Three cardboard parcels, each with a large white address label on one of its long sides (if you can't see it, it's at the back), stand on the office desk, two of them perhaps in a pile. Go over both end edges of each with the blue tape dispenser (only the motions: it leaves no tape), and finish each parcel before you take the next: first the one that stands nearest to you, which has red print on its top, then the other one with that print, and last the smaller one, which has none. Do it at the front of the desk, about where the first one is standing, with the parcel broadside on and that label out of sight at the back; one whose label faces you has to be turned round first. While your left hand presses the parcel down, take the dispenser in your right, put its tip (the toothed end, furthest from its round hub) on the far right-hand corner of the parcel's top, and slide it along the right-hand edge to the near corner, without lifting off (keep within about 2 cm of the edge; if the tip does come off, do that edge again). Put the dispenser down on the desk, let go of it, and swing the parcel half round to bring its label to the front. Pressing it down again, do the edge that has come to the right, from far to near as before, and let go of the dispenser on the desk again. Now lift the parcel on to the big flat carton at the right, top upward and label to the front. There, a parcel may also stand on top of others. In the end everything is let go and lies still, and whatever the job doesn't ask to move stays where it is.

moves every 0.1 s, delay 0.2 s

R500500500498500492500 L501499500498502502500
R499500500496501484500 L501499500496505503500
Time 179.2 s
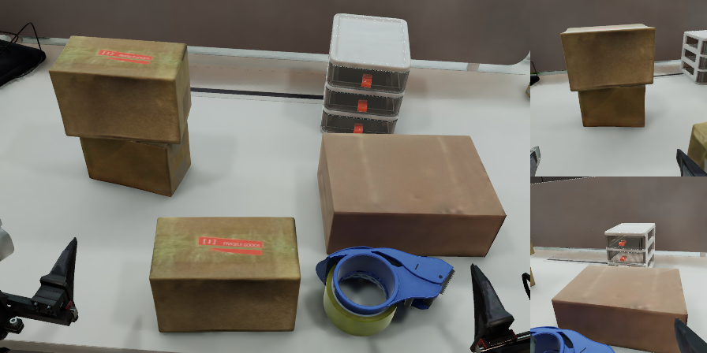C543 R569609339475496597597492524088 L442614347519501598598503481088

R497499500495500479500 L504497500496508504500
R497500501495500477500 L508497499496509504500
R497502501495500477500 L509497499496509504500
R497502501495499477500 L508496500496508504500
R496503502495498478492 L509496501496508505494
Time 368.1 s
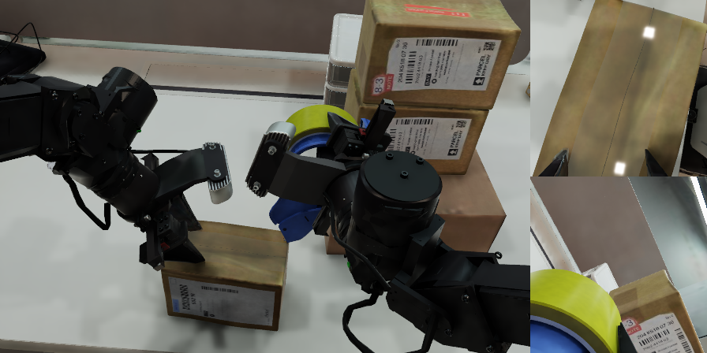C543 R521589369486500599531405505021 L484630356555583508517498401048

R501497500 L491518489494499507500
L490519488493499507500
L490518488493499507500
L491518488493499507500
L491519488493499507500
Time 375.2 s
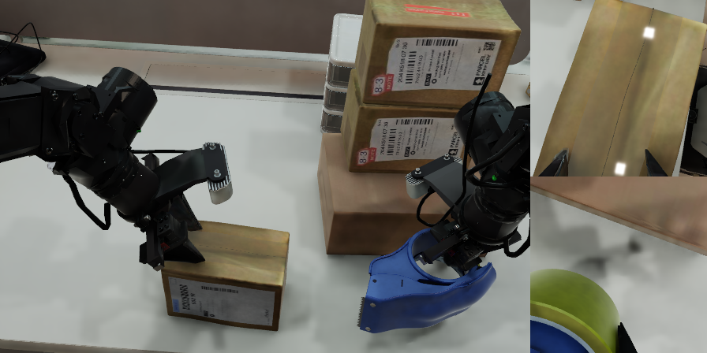C543 R567640358496599514590497543021 L484630357556583508516499401048

R502511503495505504490 L490518488493499507500
R501511503496504504490 L490518488493499507500
R501507505498504504490 L491518489493499507500
R502505506499504503490 L491518489493498507500
R501503506500503502490 L490518489493499507500
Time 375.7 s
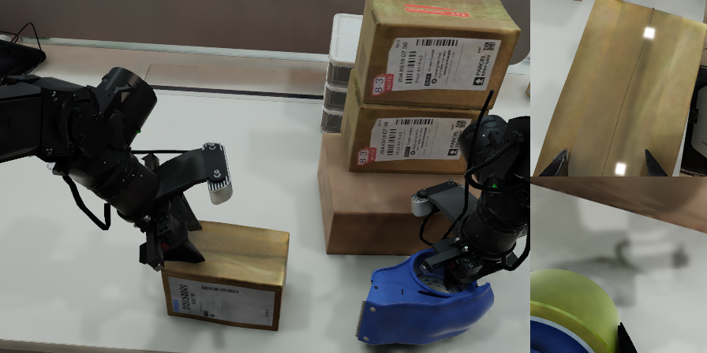C543 R568647355492600503592506538021 L484630357556583508516499401048

R500502507 L490518488493499507500
R500502508503501502490 L491518488493499507500
R500504508503501502490 L490518489494498507500
R500502509504501501490 L490518488494498507500
R501502509504501500490 L490519488493499507500
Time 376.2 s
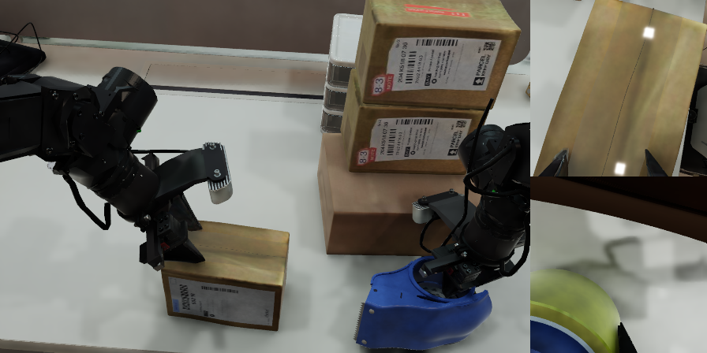C543 R568650355490599500593510536021 L484630357556583508517499401048

R502502509504500500490 L490518489493499507500
R502501509504500500518 L491518489493499507500
R502501509504500499518 L491518488493499507500
R502500509504501499514 L490518488493499507500
R502500507 L490518488493499507500
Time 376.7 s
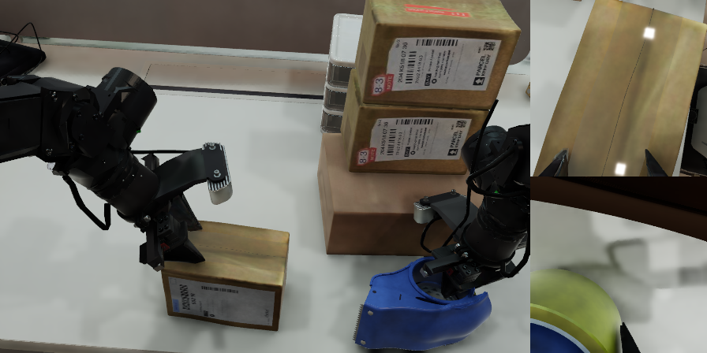C543 R568650355489599501593510536036 L484630357556583508516499401048

R502499505 L491518489493499507500
R502499503 L491518489493499507500
R501499502 L490518488493499507500
R500499502 L490518488493499507500
L491518488494499507500
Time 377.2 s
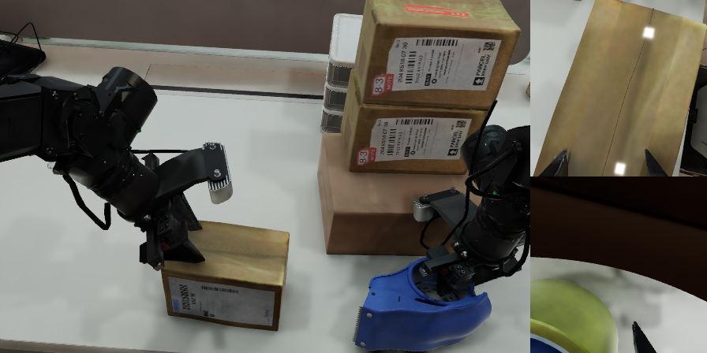C543 R569650357490599503593508536038 L484630357556583508516498401048

L491518489494499507500
L490518488493498507500
R501490500 L490518488493498507500
R502480500 L490519488493499507500
R503468499 L490518488493499507500
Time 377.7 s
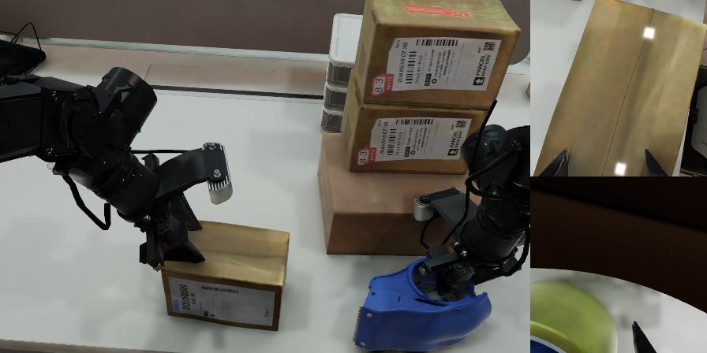C543 R569650357490599503593508535038 L484630357556583508516499401048

R504463497 L490518488493499507500
R504464495 L490518488493499507500
R499477494504492500500 L491518489493499507500
R495489494509486501500 L490518489493498507500
R489493496512482501500 L490518489494499507500
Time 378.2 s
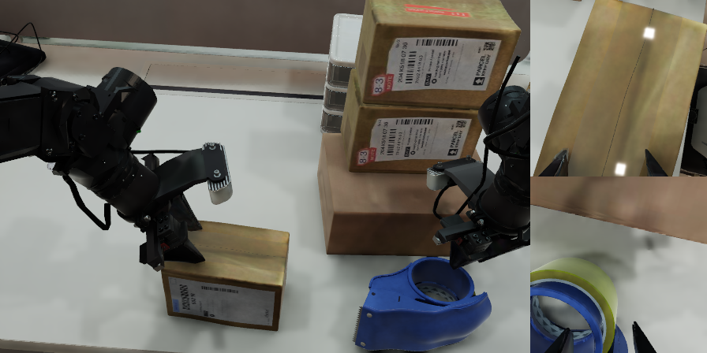C543 R570635357490599506593507537038 L484630357556583508516499401048

R483493498513481501500 L490518488493499507500
R476492497514481501500 L490518488493498507500
R473492495514481502500 L490518488493498507500
R470491494515481502506 L495506494497499504500
R468491494515482502506 L500493500500500500500
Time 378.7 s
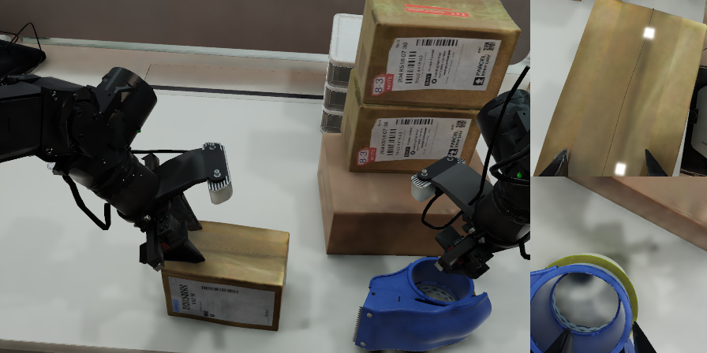C543 R560632354485596524577496564039 L485630357556583508516499401048

R465491494514482501505 L499486499
R464492494514482501500 L499479499
R464493494515483501500 L492483497505504500500
R464493494515483501500 L485489495510509500500
R464493495515483501500 L473497495513512500500
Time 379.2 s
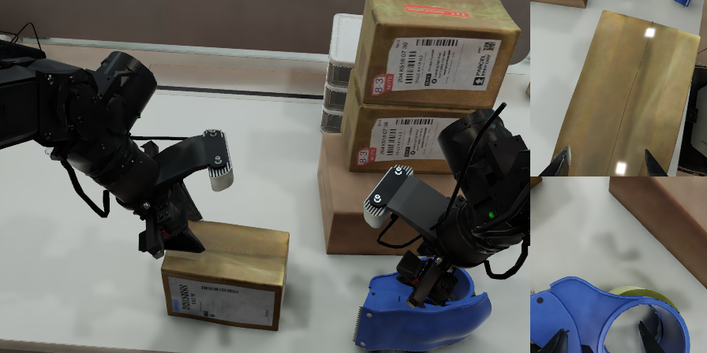C543 R545629350476590537558483580045 L484624357556583510515501401048

R465494496515483501500 L467501494514513499500
R478495499510489501500 L478501495510509499500
R482496501510490501500 L484502496510509498500
R482497500510490501500 L483505497510510498500
R480497499510489501500 L481506497509509499500
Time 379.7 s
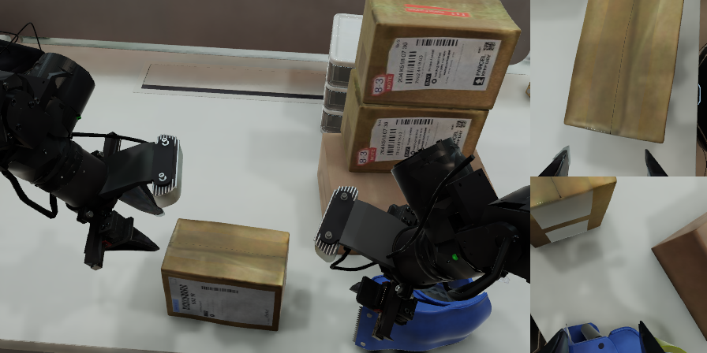C543 R531628348466582546538467587045 L470624357558580518500521402048

R487496501507493501500 L491503497506507498500
R488497501507493501500 L498505498506507498500
R488498501508491501500 L499508499507508498500
R487498501508491502500 L499509499508507498500
R488497501507492502500 L500507499507506498500
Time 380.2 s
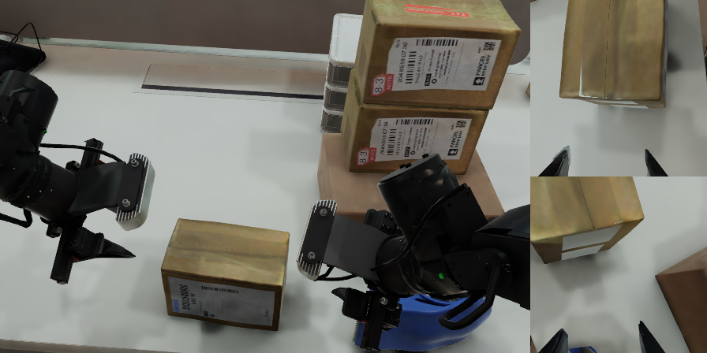C543 R526629347460578549527459587045 L465628357560578520491531405048

R490497500506494502500 L501503499505505498500
R491498501506493502500 L502500498502503498500
R491499502508491502500 L502499498
R490500503509489502500 L503499497
R491499503508490501500 L503499497
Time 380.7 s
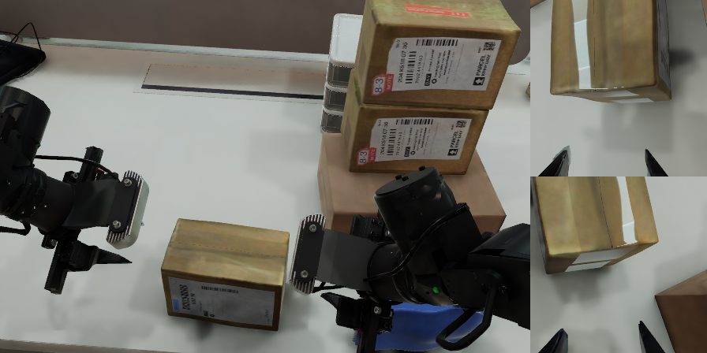C543 R522630347453572551517451585045 L464630358561576523487538409048

R493497502505494501500 L503500497
R495498501503497501500 L502500498
R497499501
R498498501
R498498501
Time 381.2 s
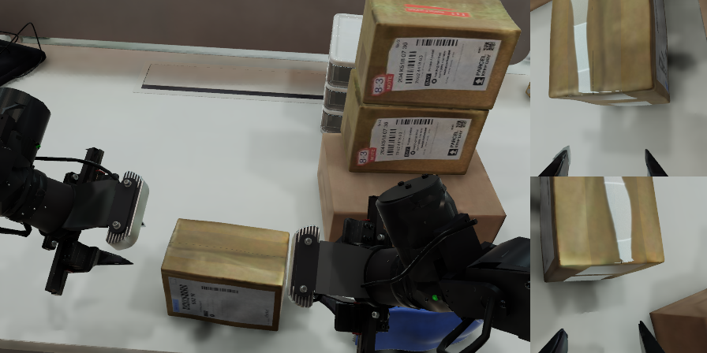C543 R521630347450570552512446584045 L465630357562575522487538408048

R498498501
R498498501
hold
hold
hold
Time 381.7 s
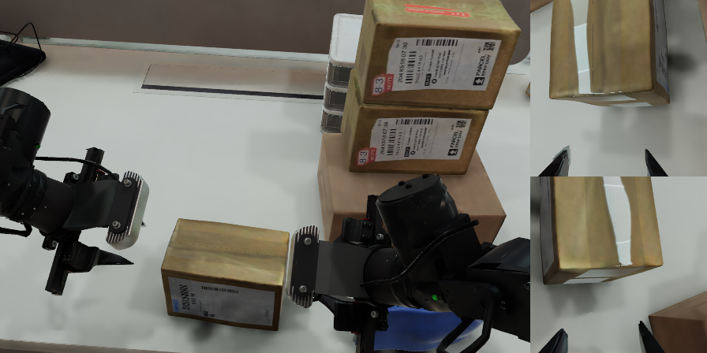C543 R520630348449569552512446583045 L465630357562575522487538408048

R493511506 L508512502
R486522512 L516525505
R485524514 L517528508
R485511509 L513516507
R486500505 L511505505
R482490503502499504500 L514499500501501499500
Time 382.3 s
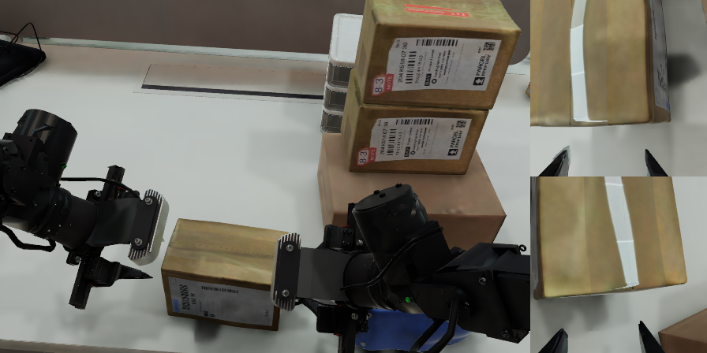C543 R515638352449570551510446584045 L472638358563574521486538409048

R479487502502498506500 L516497497500502497500
R485485501501498505500 L511492498499502497500
R488479500501498505500 L510486498499502497500
R492468500501497505500 L512474498499503497500
R495459500501497505500 L515465498500503496500
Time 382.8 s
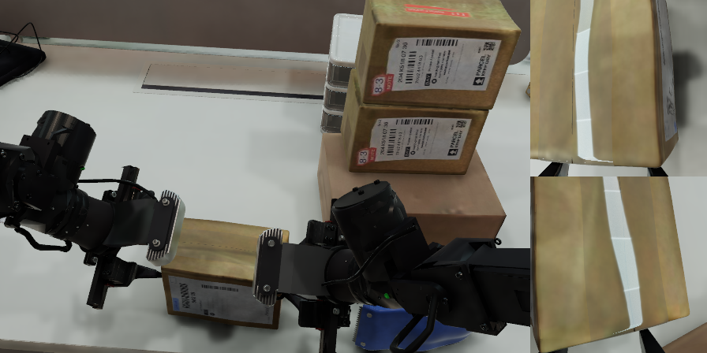C543 R512636353449569552511446583045 L474636358563574522486538409048

R505451504501496505500 L524456501500502496500
R513448507500494504500 L533451503498502496500
R523451511500493504500 L543453507498501496500
R527458511500491504500 L548461508497500497500
R525469509499491504500 L546472507497500497500
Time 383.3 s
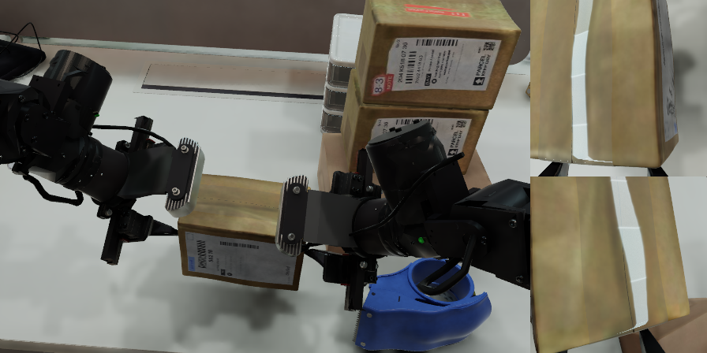C543 R521617359449568553512445583045 L484616363563574525488541410048

R520475508500490504500 L542479507497500497500
R518478507500490504500 L540482507498500497500
R505484502500491505500 L527488502499501497500
R506487502500491505500 L528490503499501497500
R513486506500491505500 L536489507499500497500
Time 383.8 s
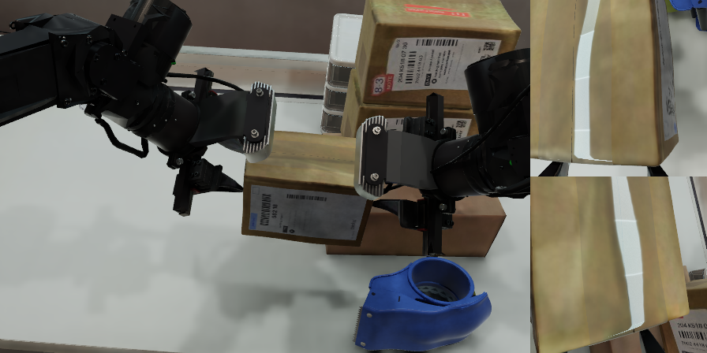C543 R538608365448569550508446584045 L500607368562574525491539408048

R521485510500492505500 L544486509500500497500
R507488502500492505500 L530490504
R506491502500491506500 L530492503500501497500
R512490506499491506500 L536492507500500497500
R520490510499492506500 L544491510501500497500
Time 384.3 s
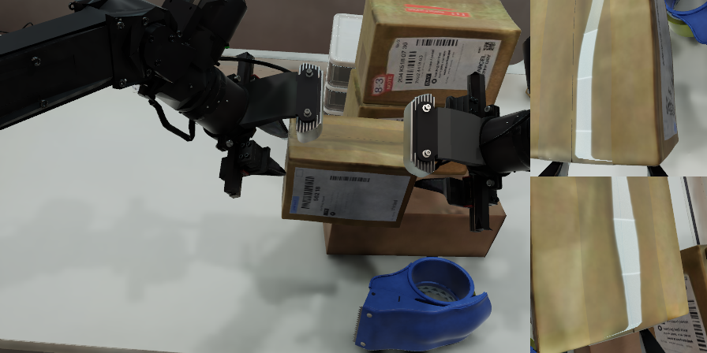C543 R549605370446569548506446584045 L511605372561575526493538408048

R506491502499492506500 L531493504
R505493501500491506500 L530495503500500497500
R510493505500491507500 L536495507
R515495508500492507500 L542496508501500497500
R505495502499493507500 L531497503
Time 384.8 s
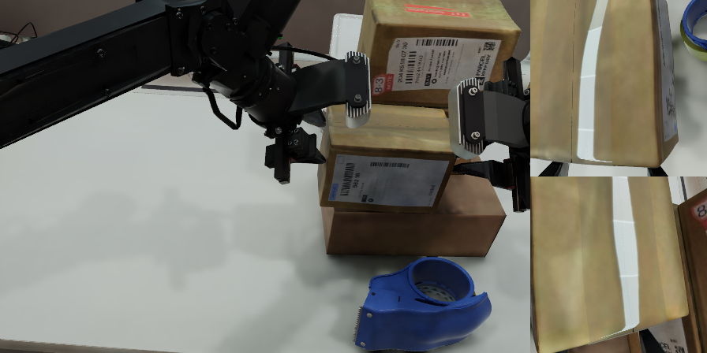C543 R564605378445569546503446584045 L526605378560574529497538408048

R499497499499493507500 L526499501500501497500
R498498499500493507500 L524500501500501497500
R498500500500494507500 L524502501501501497500
R495499499500494508500 L522500500501501497500
R493496498500494508500 L520497500502502496500
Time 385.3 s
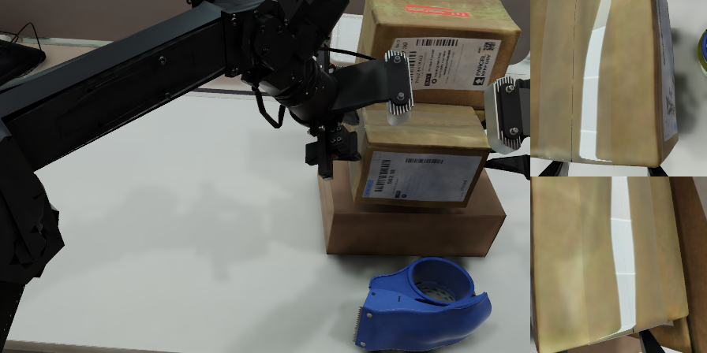C543 R572607380444570544501447585045 L534607380559575529498537407048

R491495497500494507500 L518497500502502496500
R491495497500495507500 L518496500502502496500
R491495498499495507500 L518496500502501496500
R491496498499495508500 L518496499502501496500
R490496497499496508500 L517495499502502496500
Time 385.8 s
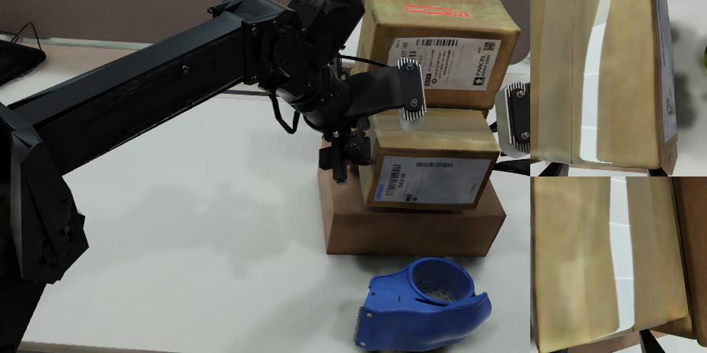C543 R575609382443570544499446584045 L537610382559575529499537407048

R488494495500496507500 L515493499502502496500
R486492495500496507500 L513492498502502497500
R486492495500496507500 L512492497502502497500
R485492494500496507500 L512492496502503496500
R485492494500496507500 L512492496502503496500
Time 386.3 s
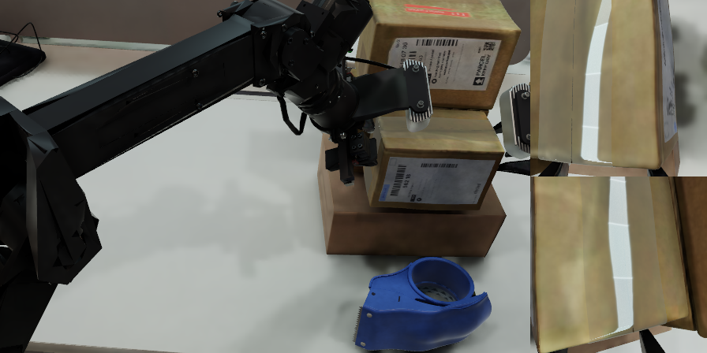C543 R576610383443570544499447584045 L538610382558576530499537407048

R486492494500496507500 L512492496502503496500
R486493495500496507500 L512492496502503496500
R486493495500496507500 L512492496502503496500
R486499496500496507500 L512499497502503496500
R486506497500496507500 L512505498502503496500
R486506497500496507500 L512504498502503495500
R486504498501496506500 L512498498503503494500
R486500497500496507500 L512495497502503495500
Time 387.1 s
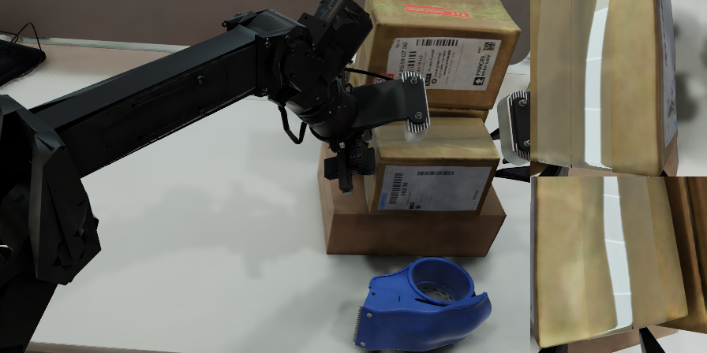C543 R576613382442569543499447585045 L538615382558576530499537407048

R486498496499496507500 L511494497502503496500
R496498498499498504500 L500497500501501498500
R506500499499500502500 L489501502500499501500
R511500499 L484501502
R518501500 L480500502
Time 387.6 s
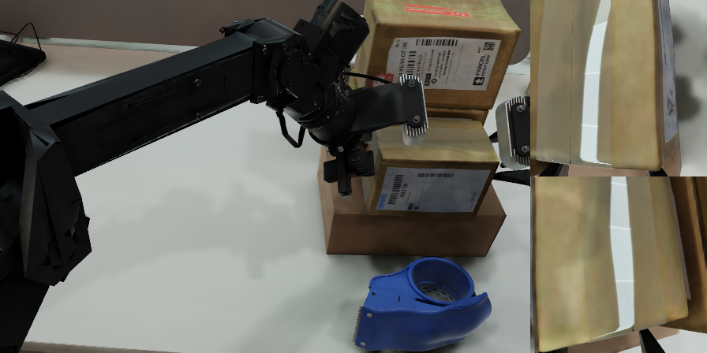C543 R576614383440567543500446584045 L537616382559575530499537407048

R524488493 L477480499
R528475486499502497500 L476463494
R527468482499501498540 L475458489502499501539
R526469480499501498540 L474461489501499501539
R526470480498501498528 L473465490500498502524
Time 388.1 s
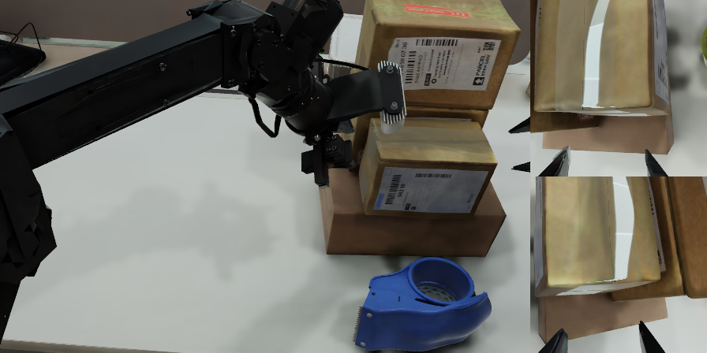C543 R584604380439566544500445583060 L530605380559575530500538407063

R526472480497501498508 L473466490500498502505
R516486486496501498500 L481479494
R508500491496501498500 L489493499
R505506496497501498500 L493502501499499503500
R506506498497501498500 L494503502500499503500
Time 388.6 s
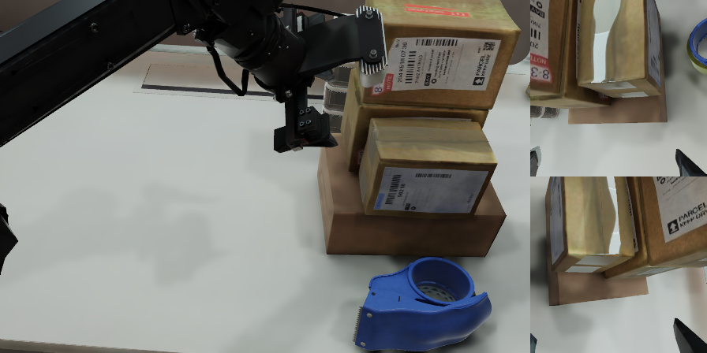C543 R592592374439566545501444583087 L522592376560574531500538408087

R506506498497501498500 L495503503
R506506498498501498500 L495503503
R505504498498501497500 L495503503
R504503499 L497502502
R502502499 L498501501
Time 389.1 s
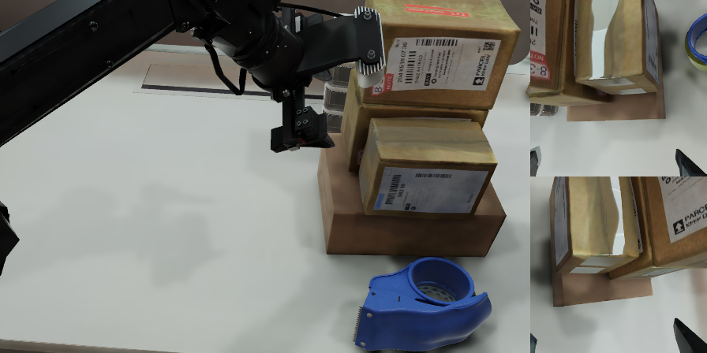C543 R592593373439567543500446584087 L521592376559575531500538407087

R501501500
hold
hold
hold
hold
